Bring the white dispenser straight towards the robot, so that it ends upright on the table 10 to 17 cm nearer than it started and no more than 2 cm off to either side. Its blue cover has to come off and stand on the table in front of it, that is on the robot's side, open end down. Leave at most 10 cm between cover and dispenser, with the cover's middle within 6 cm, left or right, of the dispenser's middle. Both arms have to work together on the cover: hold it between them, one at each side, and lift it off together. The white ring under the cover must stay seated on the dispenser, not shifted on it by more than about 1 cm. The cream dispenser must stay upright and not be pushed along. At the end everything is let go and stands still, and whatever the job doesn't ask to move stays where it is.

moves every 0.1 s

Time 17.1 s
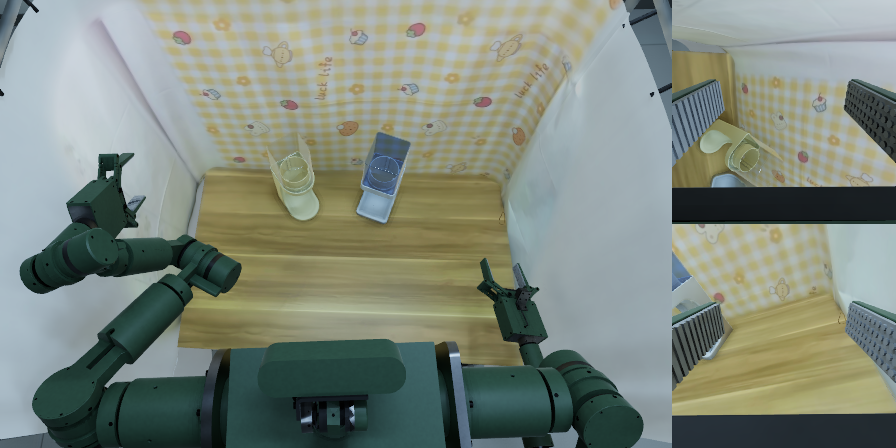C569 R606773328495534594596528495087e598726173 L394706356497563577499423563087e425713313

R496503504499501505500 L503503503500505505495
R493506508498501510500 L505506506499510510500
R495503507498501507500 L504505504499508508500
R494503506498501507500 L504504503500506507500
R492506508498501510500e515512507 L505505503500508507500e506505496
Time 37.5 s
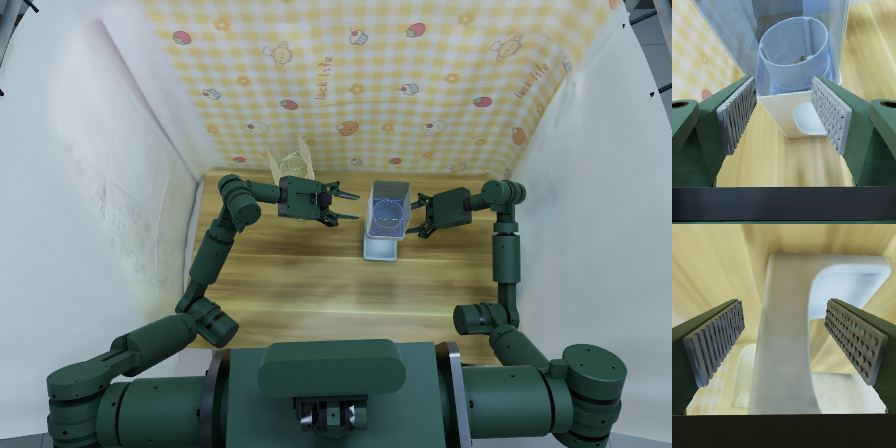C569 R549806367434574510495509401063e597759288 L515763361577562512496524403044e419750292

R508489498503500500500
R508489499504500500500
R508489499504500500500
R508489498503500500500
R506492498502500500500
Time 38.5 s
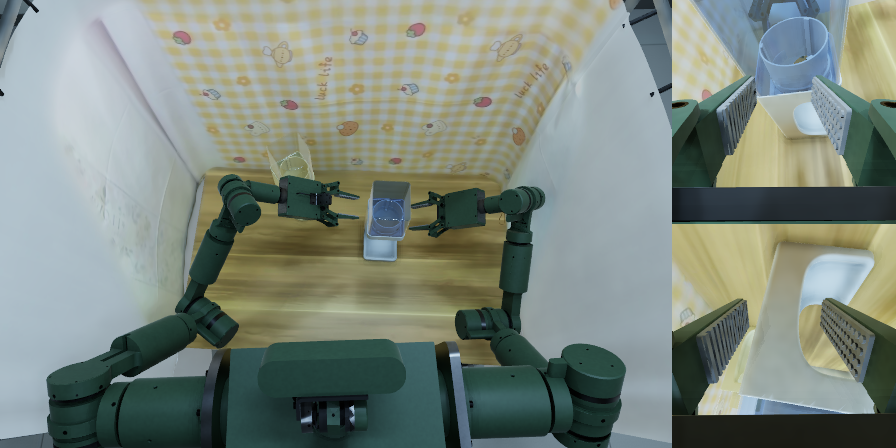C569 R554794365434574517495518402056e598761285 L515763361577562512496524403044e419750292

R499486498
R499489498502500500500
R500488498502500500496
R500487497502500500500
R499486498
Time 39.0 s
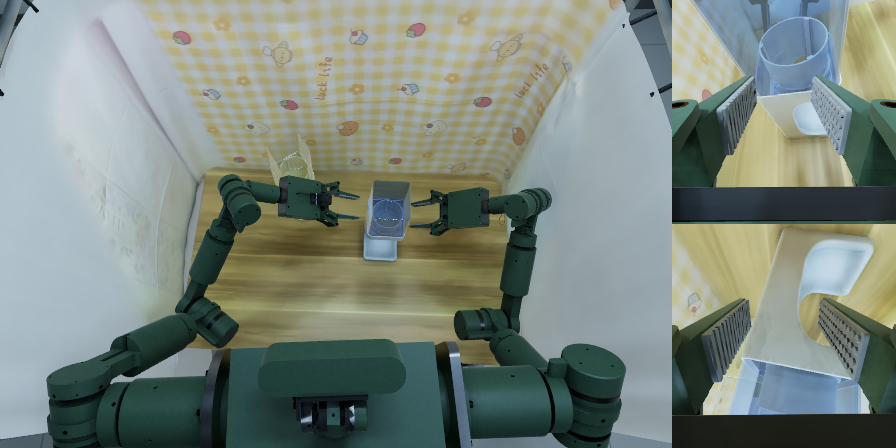C569 R554787363434573520495522402053e597761285 L515763361577562512496524403044e419750292

R499487497502500500500
R499486498
R499486497501500500500
R499488498502500500500
R499488498502500500495
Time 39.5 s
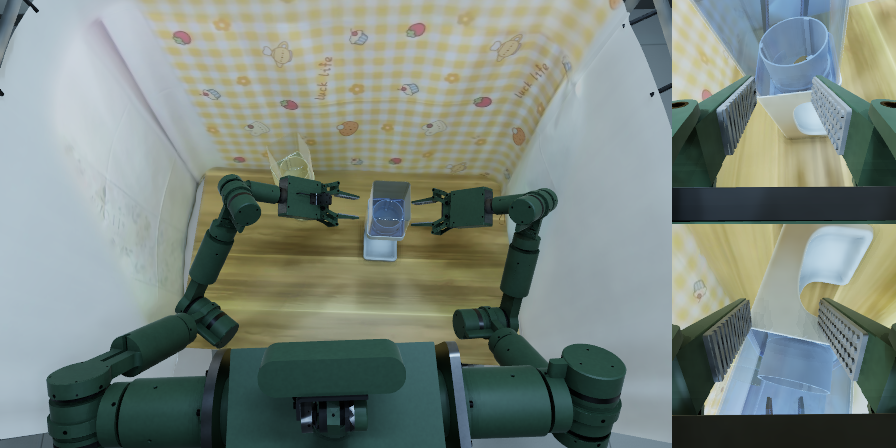C569 R554780362434572522495525403052e596760286 L515763361577562512496524403044e419750292

R499487497502500500495
R499487498
R500486498502500500500
R500486498
R499487497502500500500
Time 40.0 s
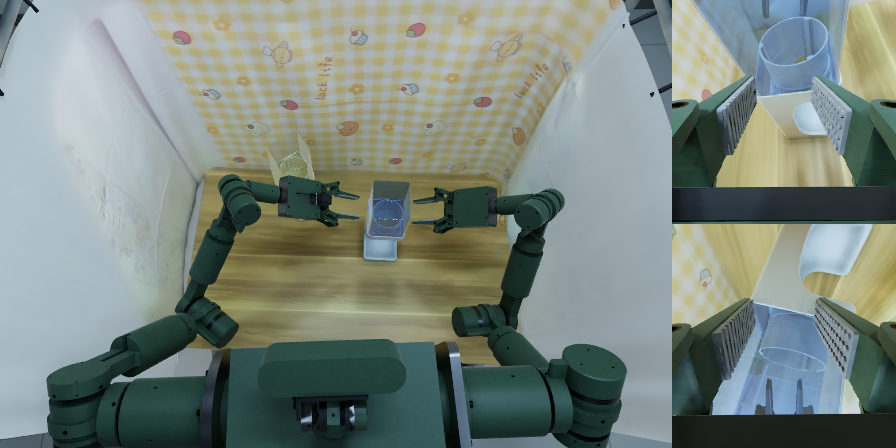C569 R554773360434572524495528404047e596760287 L515763361577562512496524403044e419750292

R499488497
R499488498501500500500
R499486498502500500500
R499486497
R499486497502500500500
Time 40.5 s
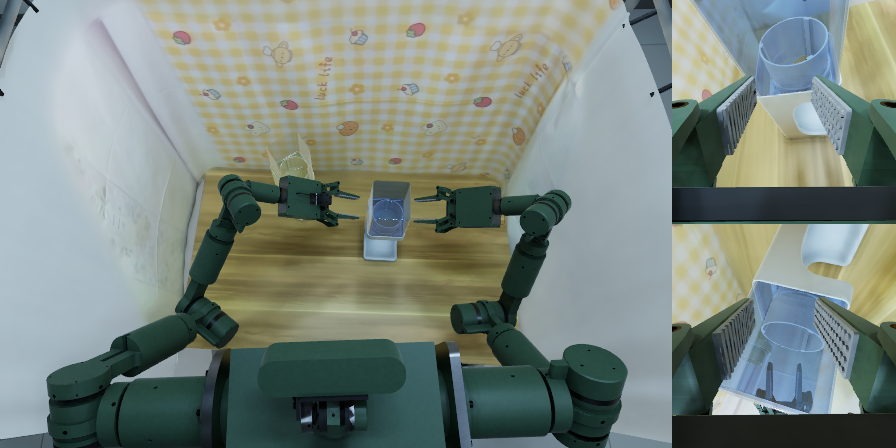C569 R553766359434571526495531405047e595758289 L515763361577562512496524403044e419750292

R500488498
R500494499
hold
hold
hold
R499500500 L504500500
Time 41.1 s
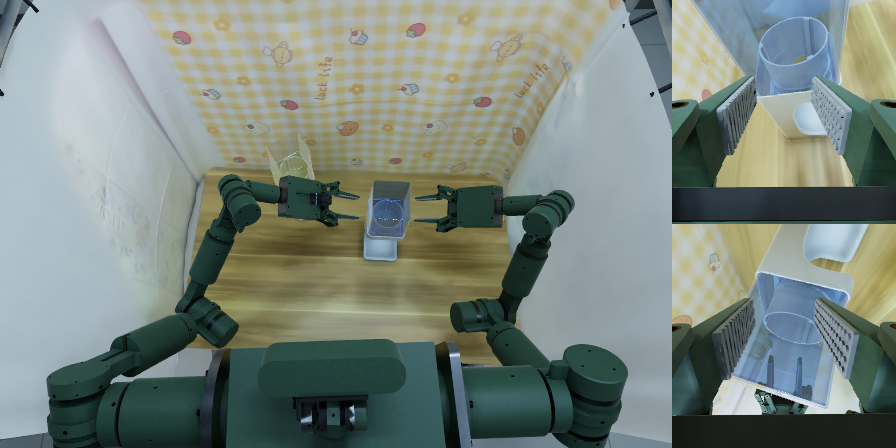C569 R553763358434571527495532405047e595758290 L515763361577562512496524403044e419749292

R498500500 L507500500
R497500501 L507499499
R498500501 L506499500
R498500500 L506500500500501500500
L505500500
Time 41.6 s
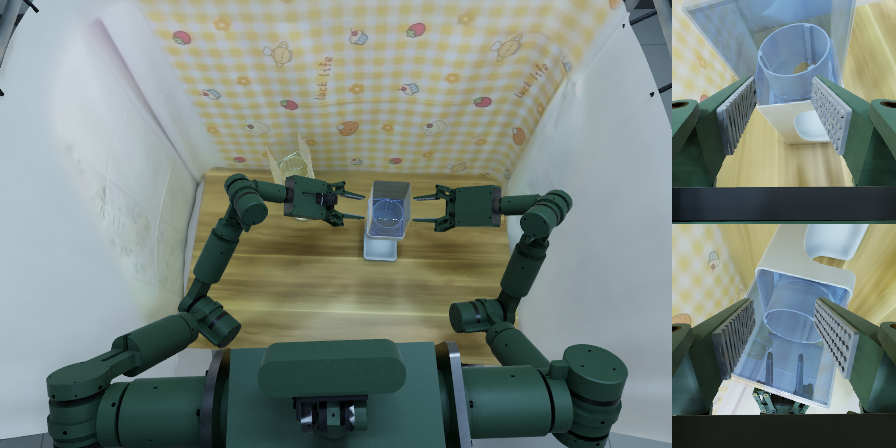C569 R552763358434570527495532405047e594758290 L518763361577562512496524403044e421748292

R498500500 L504499500
L504499500
L503500500
R498500500 L502500500e495499504
R497500500 L502500500e494499504
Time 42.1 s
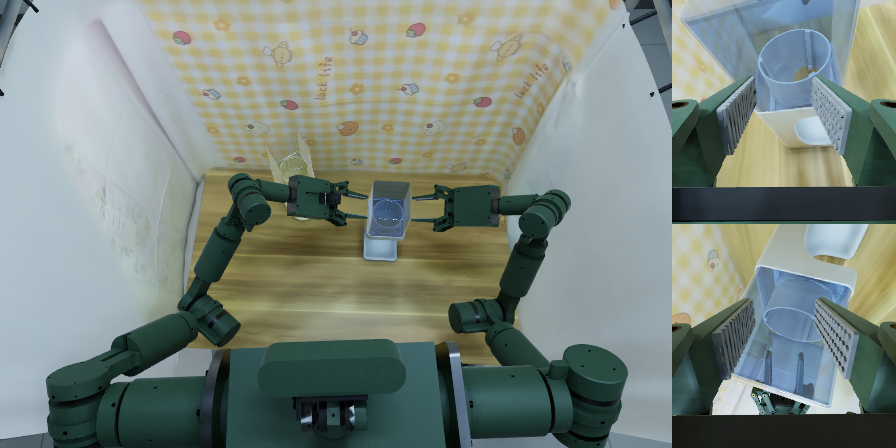C569 R551763358434571527495532405047e594758290 L520763361578562512495524403044e420748293

R497500500 L502501500
R497500500 L503500499
hold
R499500500 L501500500
R498500500 L502500500
